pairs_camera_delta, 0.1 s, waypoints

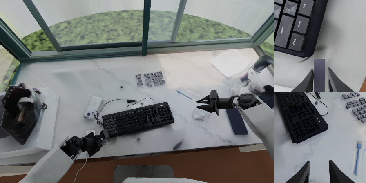R 344 73 756, -80 11 60, 24 -84 48, 28. L -200 290 762, 37 28 89, 48 76 -44, 21. Base. Head 0 61. Camera 826, 0 -49 -87

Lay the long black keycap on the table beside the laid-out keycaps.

R: position x=-1 y=+1 z=+0 rotation rx=-0.1 ry=-0.4 rz=-0.6 grip=-1 | L: position x=+1 y=-3 z=-1 rotation rx=+0.0 ry=+0.1 rz=+0.1 grip=-21 | base forward=+0 left=+0 turn_left=+0.0
